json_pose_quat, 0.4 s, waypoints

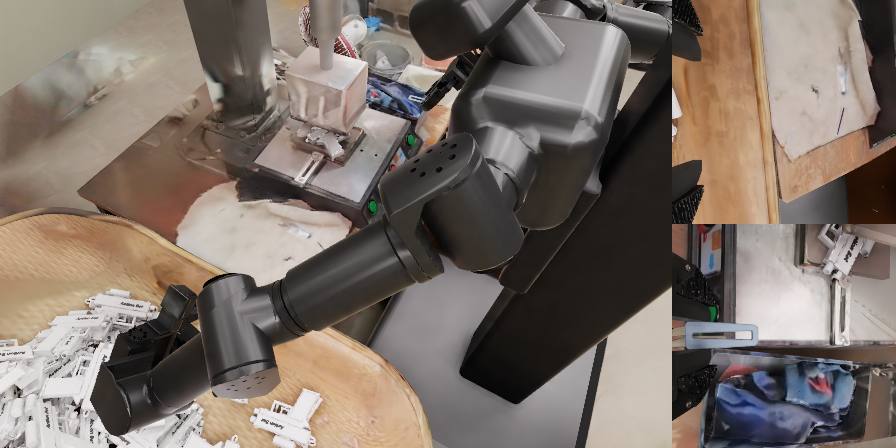R 250 -465 174, 51 3 -86, 7 -100 1, 23. L 377 329 90, -10 -71 -70, -99 13 0, 82. Camera -15 549 975, 28 -51 -81, -88 -48 0
{"right": {"position": [0.250, -0.465, 0.174], "rotation": [0.007, -0.963, -0.036, -0.266], "gripper": 0.023}, "left": {"position": [0.377, 0.329, 0.090], "rotation": [0.292, 0.609, -0.693, 0.254], "gripper": 0.082}}

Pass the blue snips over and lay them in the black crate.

{"right": {"position": [0.250, -0.548, 0.178], "rotation": [-0.020, -0.957, 0.063, -0.281], "gripper": 0.000}}
